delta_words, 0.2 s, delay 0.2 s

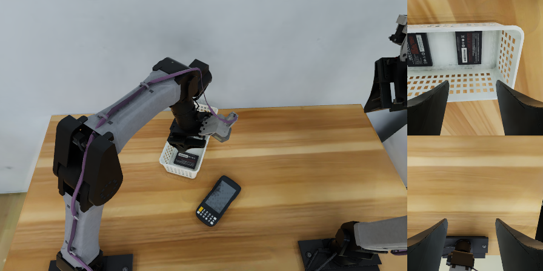R 419 419 349, -4 88 48, 100 0 8, 59. L -27 613 357, 26 95 -14, -28 -6 -96, 59. Camera 742, 3 85 53, 100 -4 0

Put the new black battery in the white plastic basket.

R right 0 tipaway 0 open 1 L right 3 up 25 away 4 tipaway 3 tipright 1 close 1
